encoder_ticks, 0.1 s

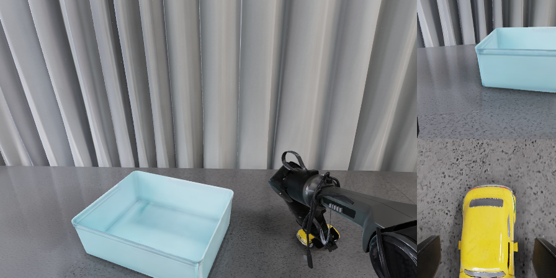R joints 16 126 -100 -36 68 108, 477 -292 30, 26 -50 -83, -96 -24 -15, 72. L joints -8 0 1 2 10 -1, 177 280 124, 99 -9 -8, -9 -99 -4, 99. Camera 7 -24 477, 92 0 -39, 0 -100 -1
2229,3480,905,1638,2818,3274,72,1954,2044,2061,2075,2162,2037,99

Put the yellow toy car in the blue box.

2223,3491,904,1635,2813,3278,30,1954,2044,2061,2075,2162,2037,99
